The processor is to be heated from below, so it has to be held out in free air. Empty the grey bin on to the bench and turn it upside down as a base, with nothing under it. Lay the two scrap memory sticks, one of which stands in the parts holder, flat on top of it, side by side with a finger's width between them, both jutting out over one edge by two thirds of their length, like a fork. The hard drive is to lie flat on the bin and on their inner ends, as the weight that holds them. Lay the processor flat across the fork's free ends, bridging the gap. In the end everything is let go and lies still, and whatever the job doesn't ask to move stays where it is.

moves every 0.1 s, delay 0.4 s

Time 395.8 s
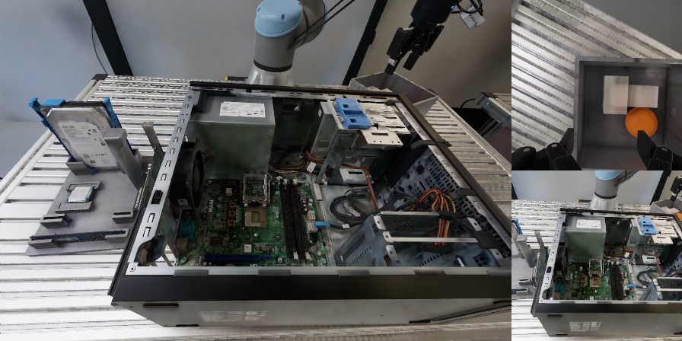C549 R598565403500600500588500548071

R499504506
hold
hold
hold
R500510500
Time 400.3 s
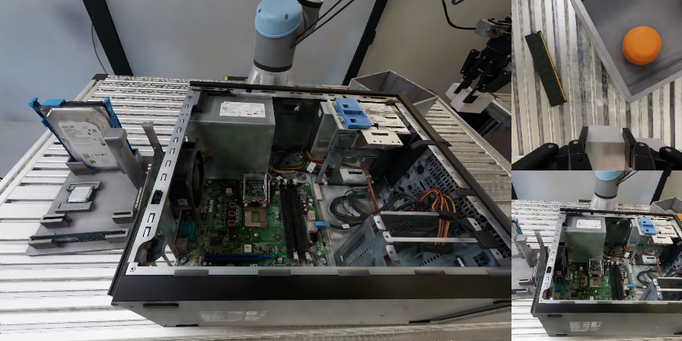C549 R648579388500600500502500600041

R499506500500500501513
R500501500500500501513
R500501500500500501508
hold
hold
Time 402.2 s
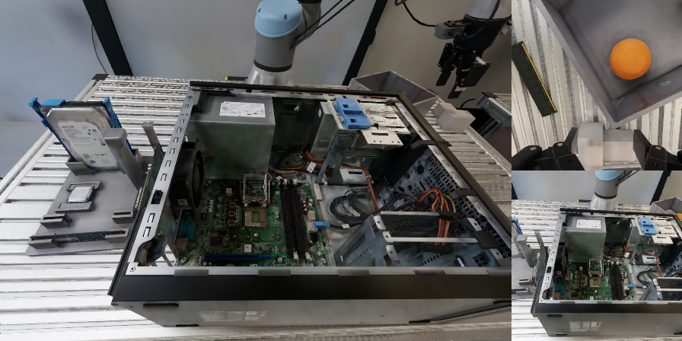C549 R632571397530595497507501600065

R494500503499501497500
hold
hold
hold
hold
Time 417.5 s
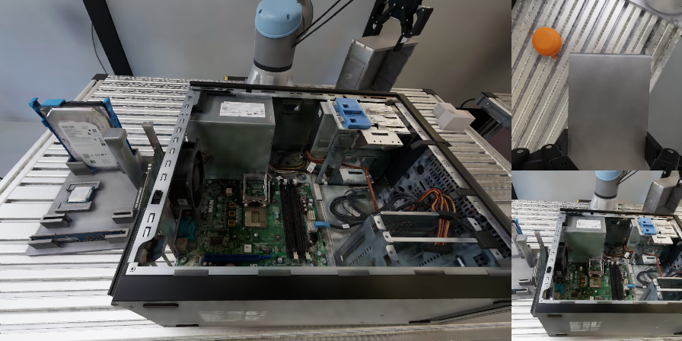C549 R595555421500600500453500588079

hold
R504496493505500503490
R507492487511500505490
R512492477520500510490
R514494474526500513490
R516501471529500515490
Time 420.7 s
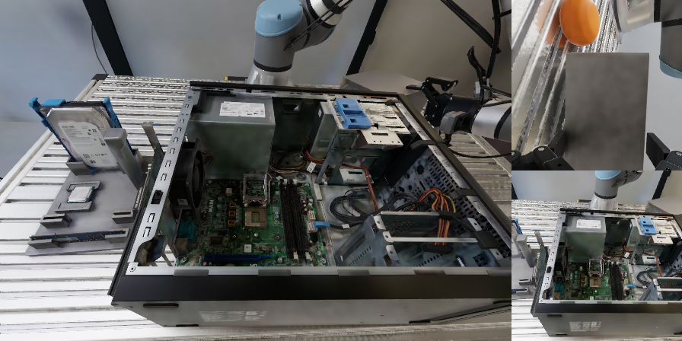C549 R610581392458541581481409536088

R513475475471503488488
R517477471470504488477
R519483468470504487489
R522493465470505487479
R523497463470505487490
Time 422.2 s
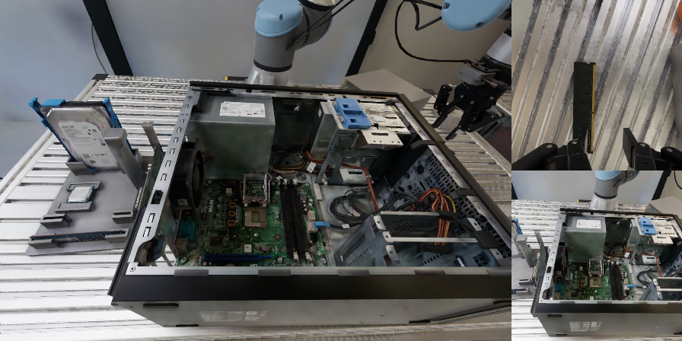C549 R627583364500600500467500594043

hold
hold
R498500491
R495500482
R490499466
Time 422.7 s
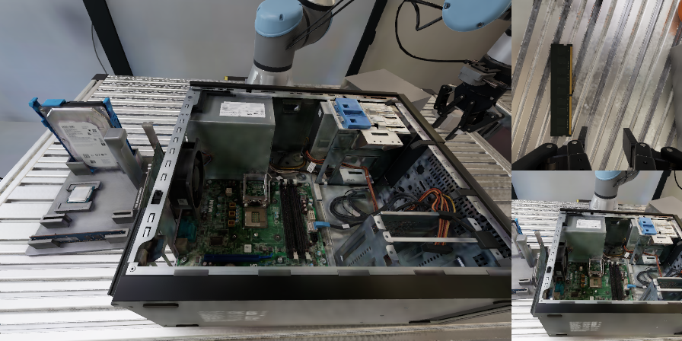C549 R627584364500600500467499594043

R487499457
R487499459
R490500468
R495500485
R498500494
hold
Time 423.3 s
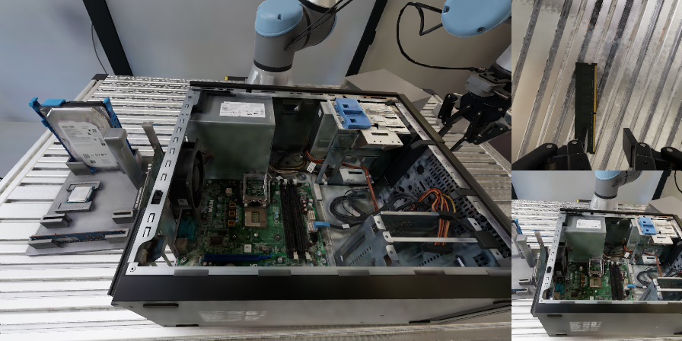C549 R622583348500600500467500594043

hold
R500510500
R500520500
R500527500
R500526500
R500519500
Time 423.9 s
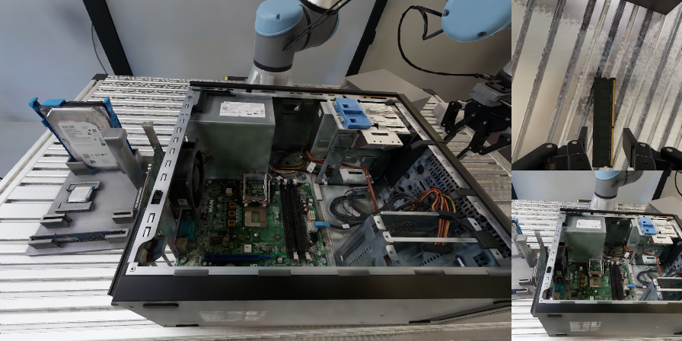C549 R621584345500600500467500594043

R500513500
R500506500
R500503500
R500500500500499500460
R500500500500499500460
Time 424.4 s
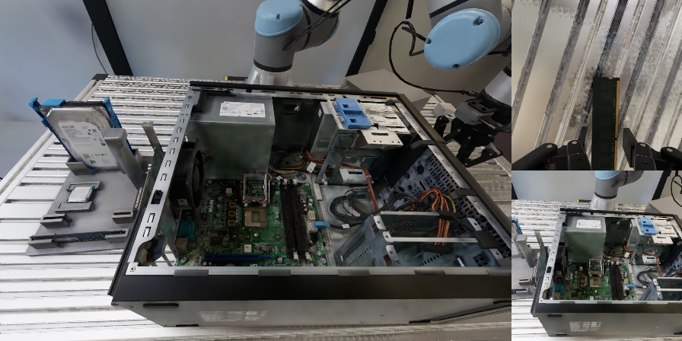C549 R622594345500600500467499594043

R500500500500499500460
R500500500500500500471
R500500500500500500471
R500500500500500500471
R500490500
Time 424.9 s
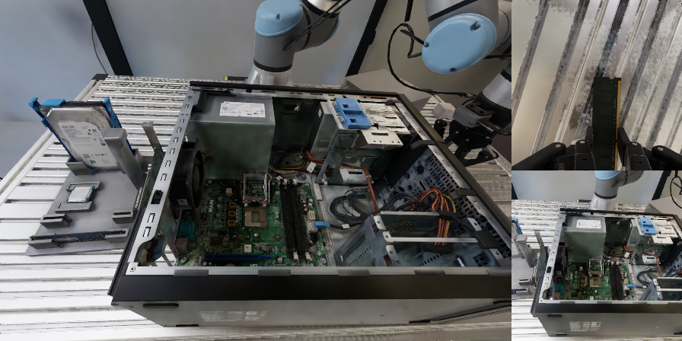C549 R622595345500600500466500594030

R500481500
R500460499
R500447499
R502436507499499499490
R503436514499498499490
R505459539499497499490
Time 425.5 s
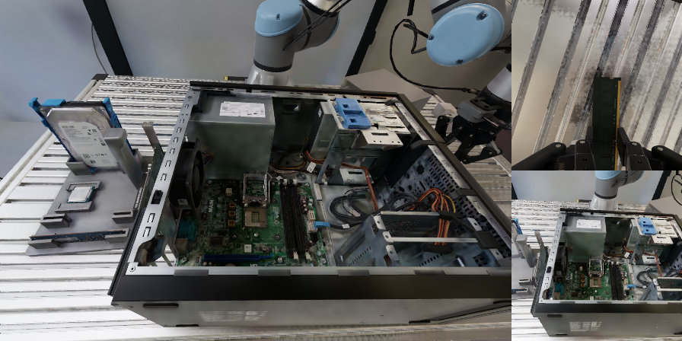C549 R621586346499600501466499594030

R506481557500496500490
R507499572500495500490
R508499571500495500490
R507500572500496500490
R507499571500496500490
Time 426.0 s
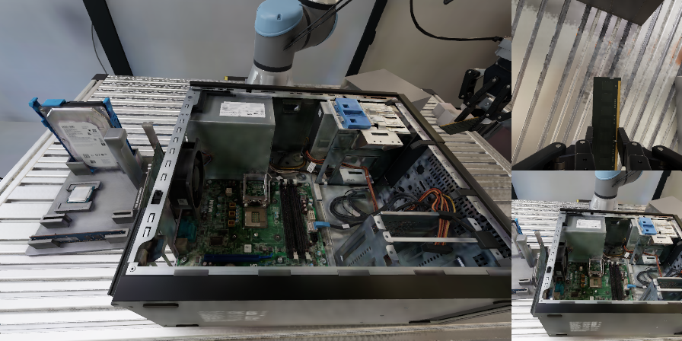C549 R623567358500600500463500593030

R506499566500496500490
R506500561500496500490
R505500546
R503500533500498499490
R502499515
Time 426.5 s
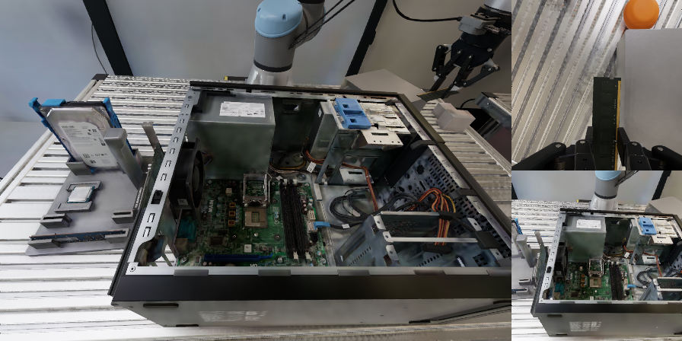C549 R626567390500600500456499590030

R501499506
hold
hold
R499505502
R498512503
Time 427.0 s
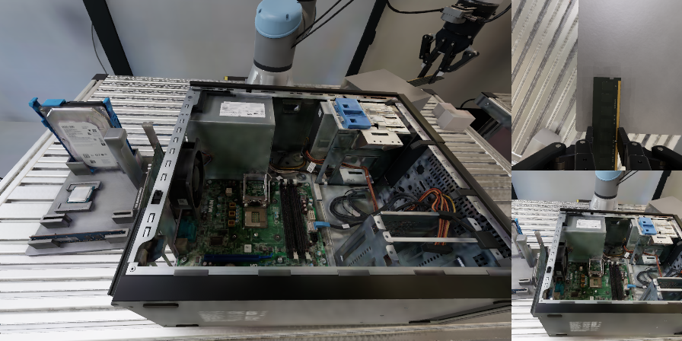C549 R627568404500600501453499588030

R498517503
R499517502
R500513501
R499511501
R499506500
R499503500
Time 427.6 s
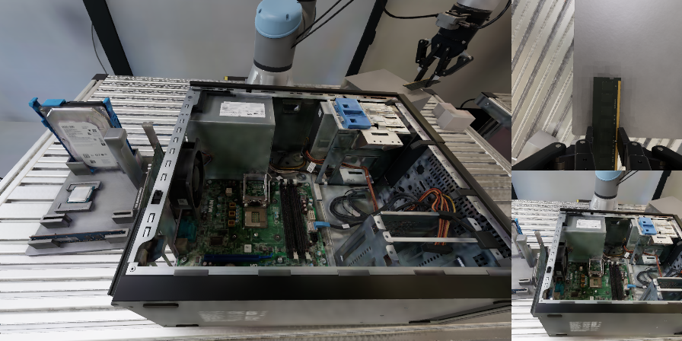C549 R626572405501600500453500588030

R500501500500500501514
R500500500500500501511
R500500500500500500511
R500500500500500500505
hold
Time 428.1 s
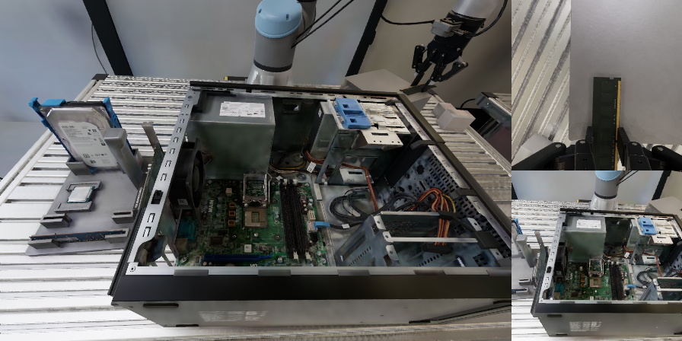C549 R626575405500600501453500588030

hold
hold
hold
R500489500
R500478500500501500500
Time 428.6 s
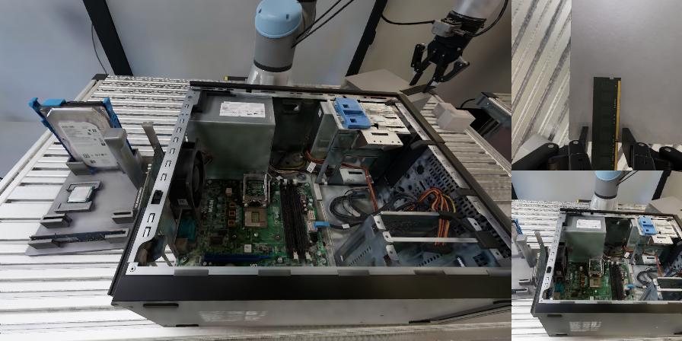C549 R626575405500600500453500588041

R489459492499508500500
R478451485499515500500
R461449473499524499500
R452455468500529499500
R444462463500533499500
R442466462500533500500
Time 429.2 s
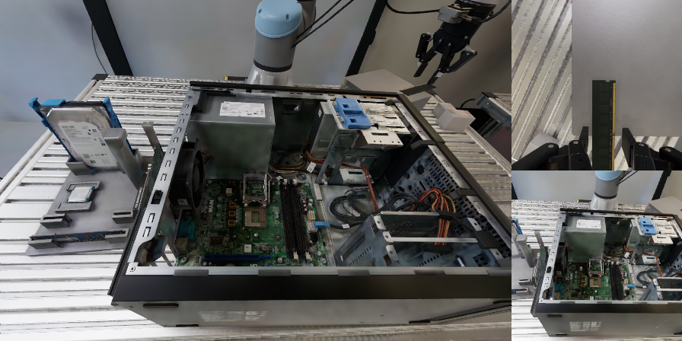C549 R621561401499600500464500593041

R440475460500532500500
R438481459500532500500
R436490458500532500495
R436494458500533500495
R436499458500532500494
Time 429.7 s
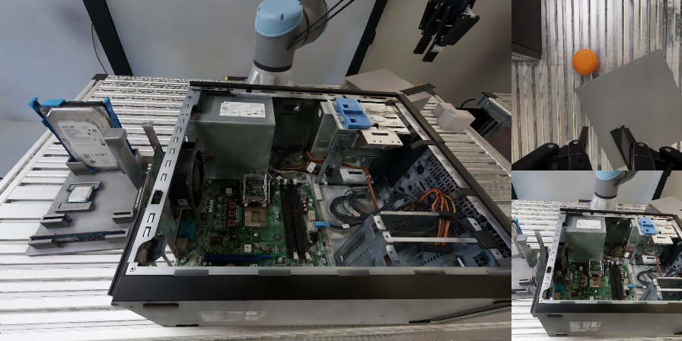C549 R598545386500600500509500600041

R436500458500532500500
R435500458500531500500
R435500458500532499500
R436500458500532499500
R436501459500532500500
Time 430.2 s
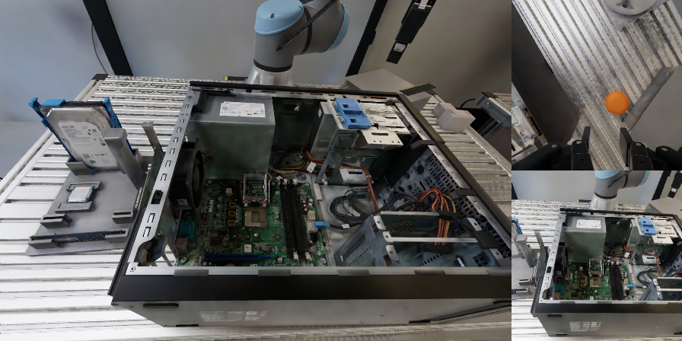C549 R566543364500600500562500579035

R435500458500531500500
R434500458500531500500
R434499459500532500495
R434500460500532500495
R433500460500532500495
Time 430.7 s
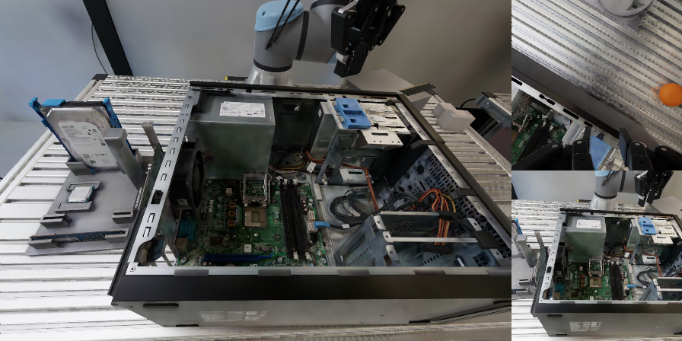C549 R539543346500600500590500543035

R433500460500531500500
R433500461500532500500
R433500462499532500500
R433500462499532500500
R432500463500531500500
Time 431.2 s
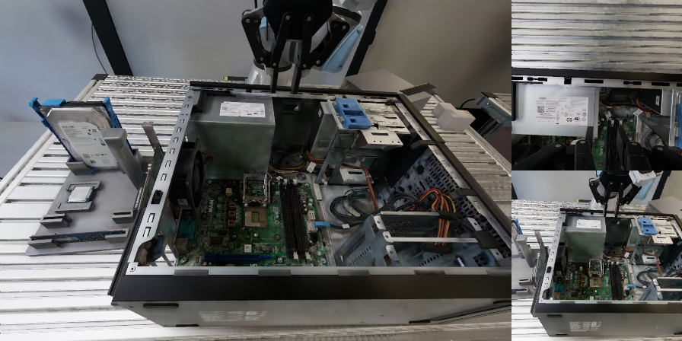C549 R509543327500600501600500494030

R432500463500531500500
R432500463500532500500
R432500463500532500495
R431500463500532500495
R432503464500532500494
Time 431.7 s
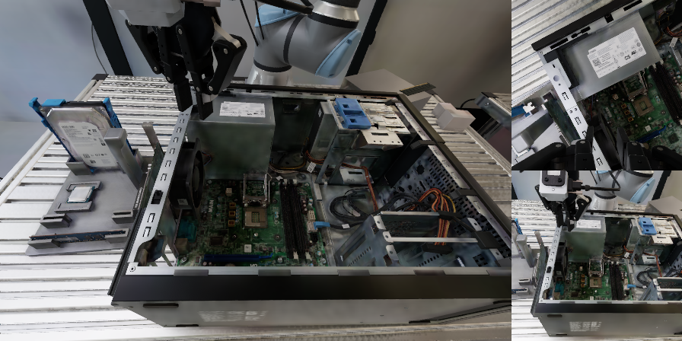C549 R478543310500600500584500446030

R433506463500532500500
R446529471500530500500
R459550478500528500500
R481566490500521500500
R492568496500516499500
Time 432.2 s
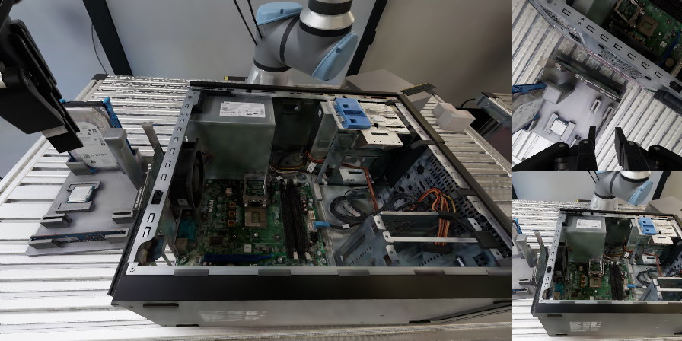C549 R446543293500600500546500411024

R501554501500509499500
R500540500500507500500
R500518500500503500500
R500509500
hold
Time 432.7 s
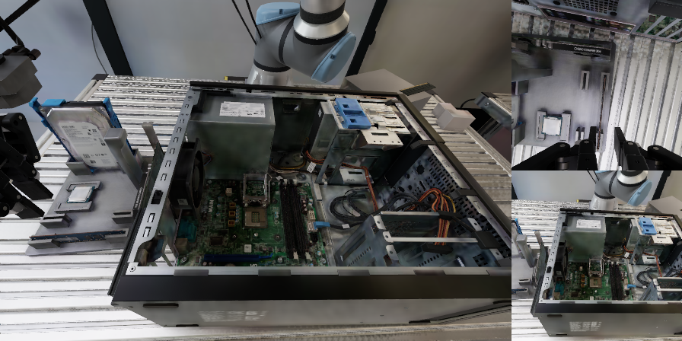C549 R436570287500600500515500401023

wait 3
R499510501
R499519501
R500529502
R501531502500501500500
R501528502
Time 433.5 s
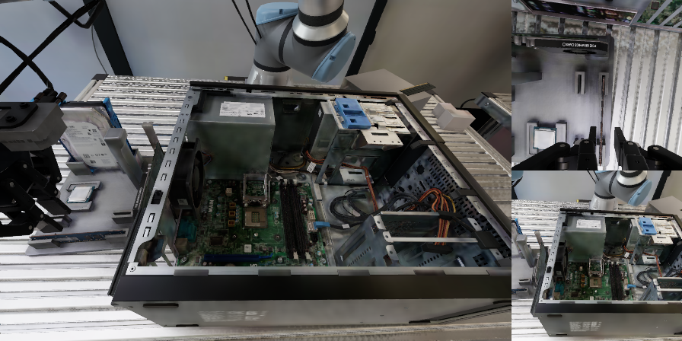C549 R436574287500600500513500401023

R501522501
R500512500
R500505501
R501500501500500500477
R501500500500500500477
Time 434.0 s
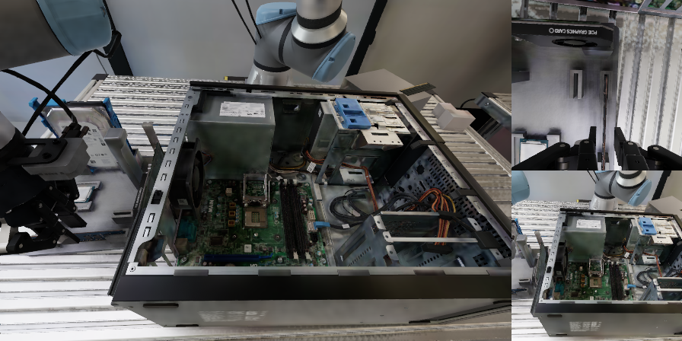C549 R436586287500600500512500401023

R501499500500500500478
R500499500500500500495
hold
hold
R500489500
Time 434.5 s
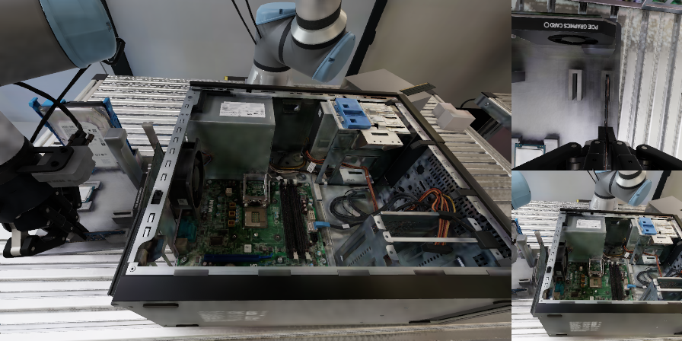C549 R436588288500600500512500401003

R500479500
R500463499
R499456500501500501498
R499439500
R500429500502499501498
R502421501502499501498
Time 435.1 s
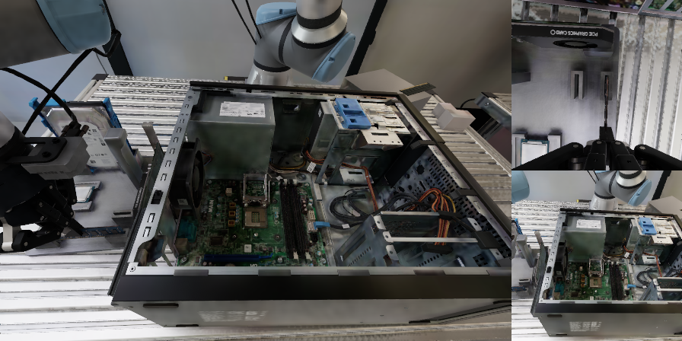C549 R436579288500600500512500401003

R504422502503498502498
R524436513504498502498
R542450523506497503498
R561476534507497503498
R566490537507497503498
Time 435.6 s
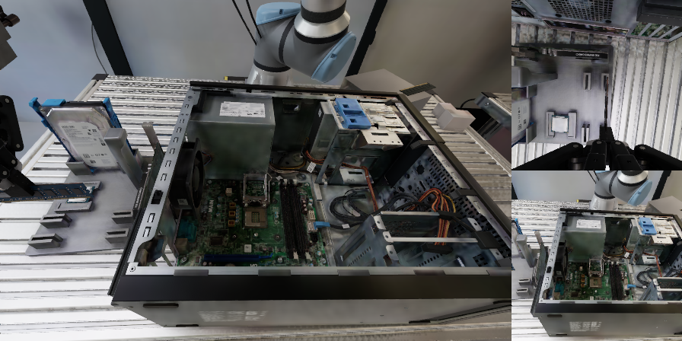C549 R438547288498600504514504401003

R570501539507497503498
R569500538508496503498
R569500538508496503498
R570500538508497503498
R570500539507497503498
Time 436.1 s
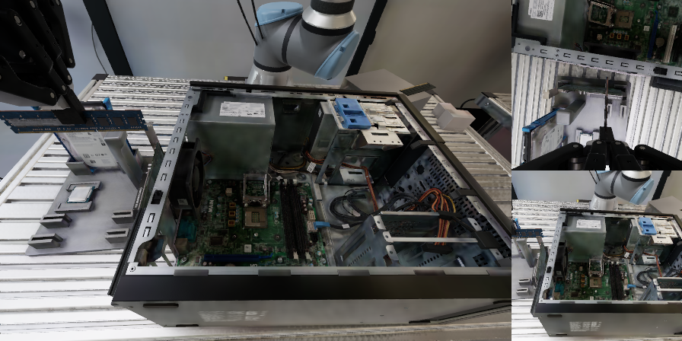C549 R465537304493599514518515403003

R569500539507497503498
R568500540507497503498
R568500541508497503498
R567500542508496503498
R566500543508496503498
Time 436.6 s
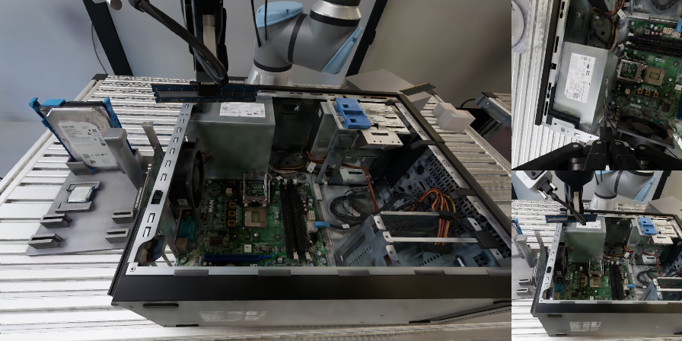C549 R494537320488596524522526406003

R565500544507497503498
R565500545508497502498
R565500546508497502498
R564501547508497502498
R564501548507497502498
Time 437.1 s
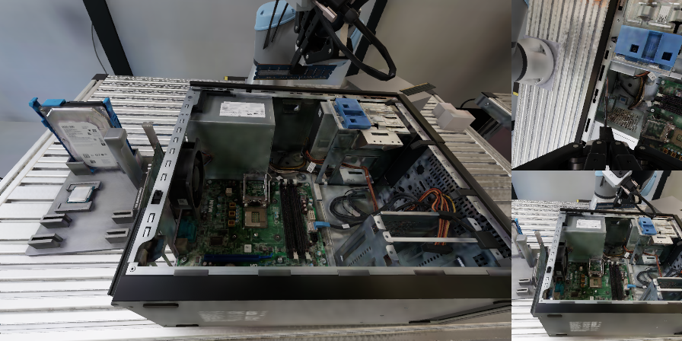C549 R525537340482592535525539411003

R563500549508497502498
R562500549508497502498
R562500549508497503498
R562501549508497502498
R563500549508497502498
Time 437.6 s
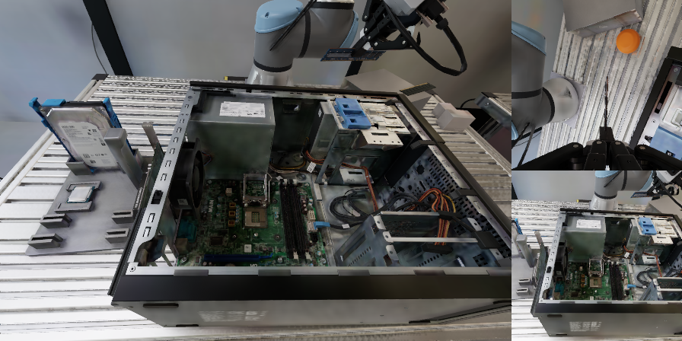C549 R557537364477586546528551419003

R562503548508498502498
R562506548508497503498
R560515547509497503498
R560521547509497502498
R556533544509498502498
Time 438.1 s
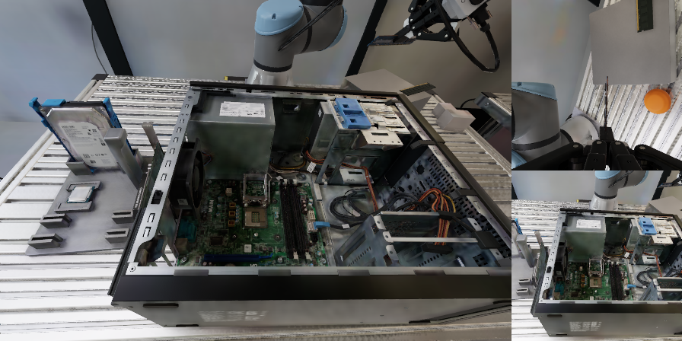C549 R583537384472579554530561426003

R554540542508498502498
R547547537508498502498
R543548534507498501498
R526543520505498501498
R512537509
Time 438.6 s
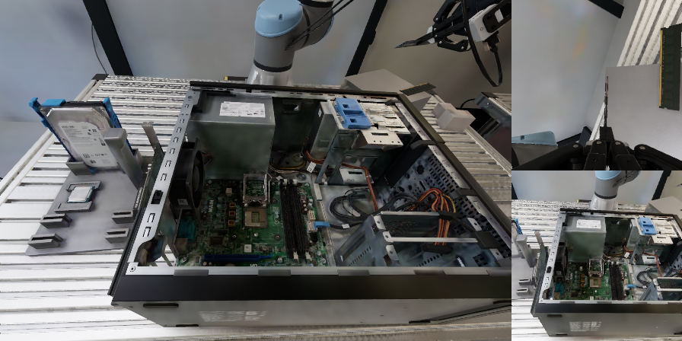C549 R610548405467570563530571437003

R501521501
R499510501
hold
hold
hold
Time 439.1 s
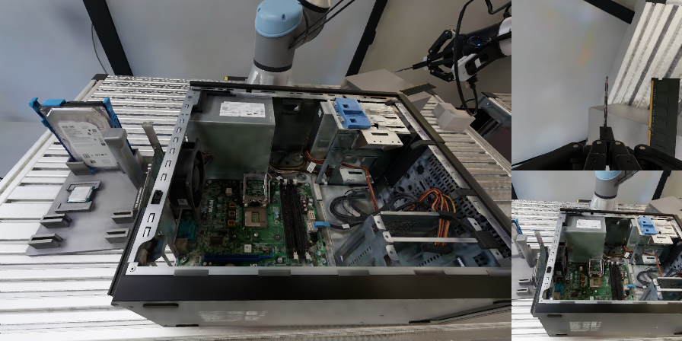C549 R621565414465566567531575442003

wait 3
R500508500
R500517500
R500518500
R500514499500501500498
R500507499
R500503500
R500500500500500500514
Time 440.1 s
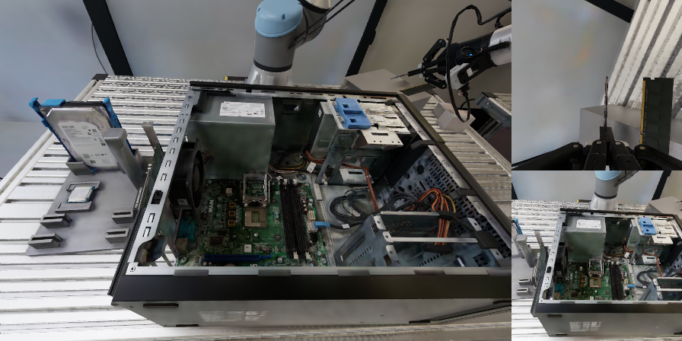C549 R621570414464565567531576442003

R500499500500500500507
R500499500500500500507
R500499500500500500495
hold
hold
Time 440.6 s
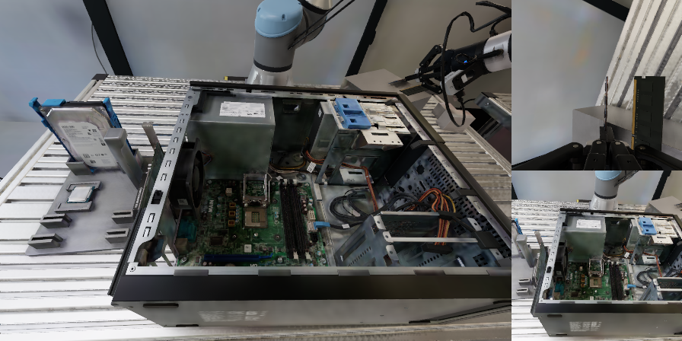C549 R621572414465565567530576442015

hold
R502499496
R504499493
R506490488
R507482486
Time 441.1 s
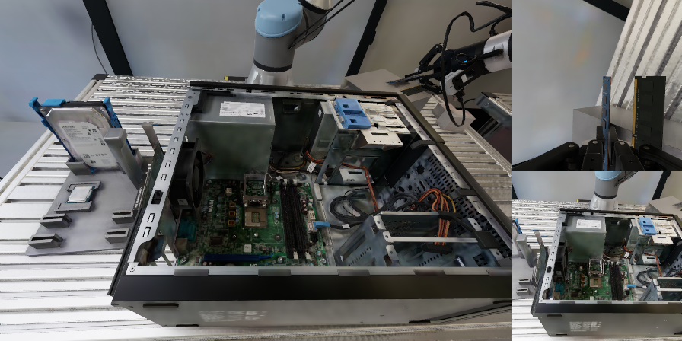C549 R620572414465565567530576442009

R493466480498501500500
R479456477496501499500
R459451474493502498500
R450455475492502498500
R441462471491503498506
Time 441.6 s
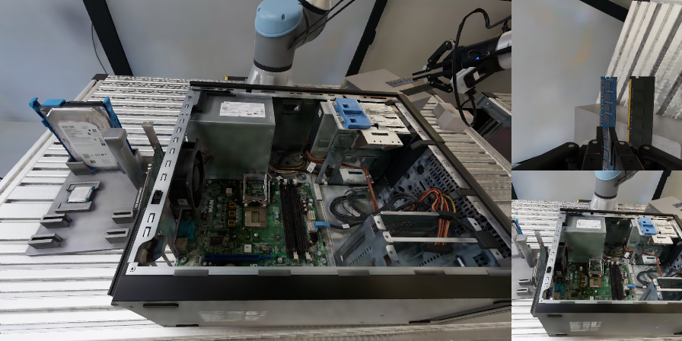C549 R622566409465566567530575442009

R440468468491503498506
R438479462491503498508
R439485459491503498500
R439494456492503498505
R440497454492503498500
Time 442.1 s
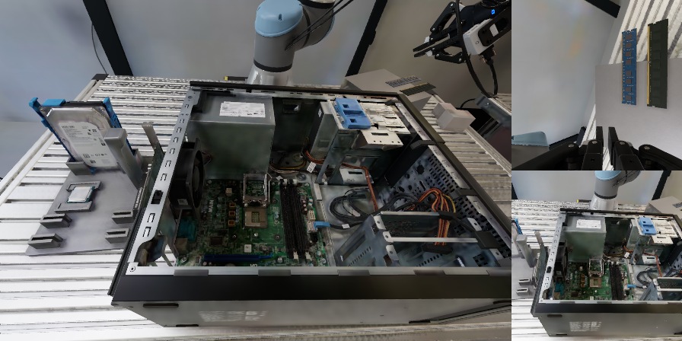C549 R600546395470575559530566431015

R440501454492503498505
R440500453492503498500
R439501454492503498505
R439501453492503498500
R439501455492503498505
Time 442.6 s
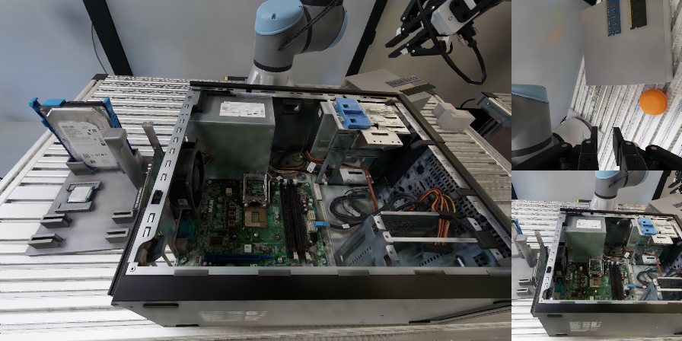C549 R569542373475584549528554421022

R438501456492503497500
R435501460492503497505
R433501463491503497500
R431501468492503498500
R430501471492503498500
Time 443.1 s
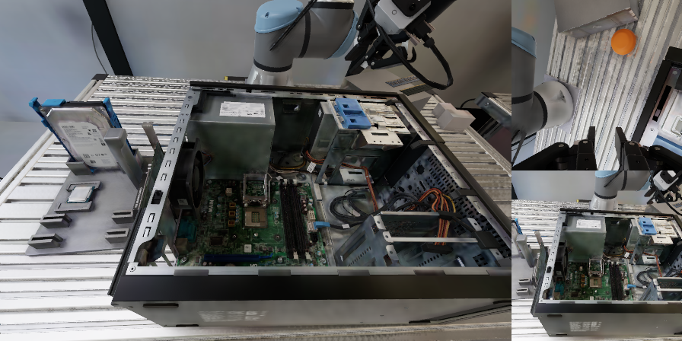C549 R544542354480590540526544414028

R428502477492504497505
R427502480492504497505
R426502485492504497507
R426502487493503497500
R425502492493503497500
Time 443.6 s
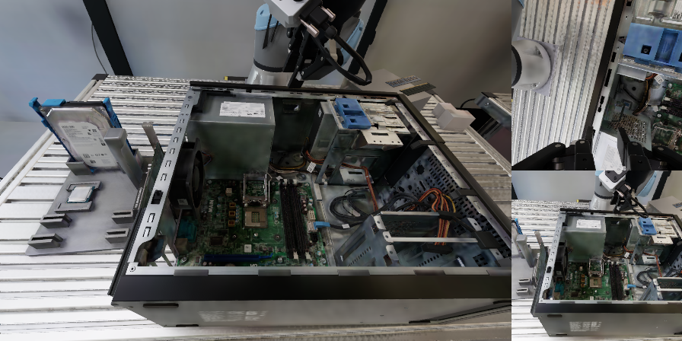C549 R509543337487595527522529407033

R424502494493503497500
R424502496493503497500
R424502496493503497500
R424502496493503497506
R424502496493503497506
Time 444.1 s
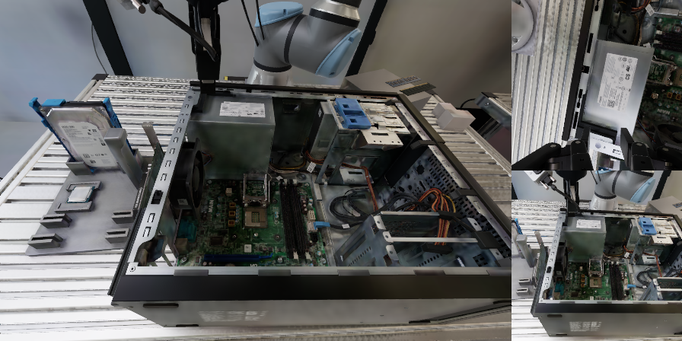C549 R474543333493598516518517403037

R428502496493503497508
R433502497494503497500
R451502497495502498500
R465502498497501498500
R485501499
